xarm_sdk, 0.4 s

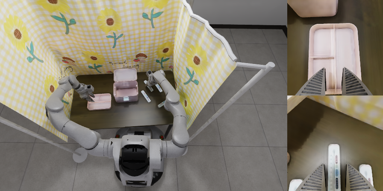R 714 -78 27, 35 20 -92, 54 -84 2, 48. L 508 423 85, 3 -26 -97, -100 -9 0, 39. Camera -155 -40 1425, 47 0 -88, 2 -100 1
right.set_servo_cartesian([713.9, -78.1, 27.0, 179.0, -23.6, 33.0])
right.set_gripper_position(341)
left.set_servo_cartesian([508.3, 423.2, 85.1, -179.9, -15.1, -84.8])
left.set_gripper_position(279)

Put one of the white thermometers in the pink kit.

right.set_servo_cartesian([712.9, -77.2, 20.2, 178.7, -23.1, 33.1])
right.set_gripper_position(104)
left.set_servo_cartesian([508.5, 423.1, 85.1, -179.9, -15.1, -84.8])
left.set_gripper_position(282)
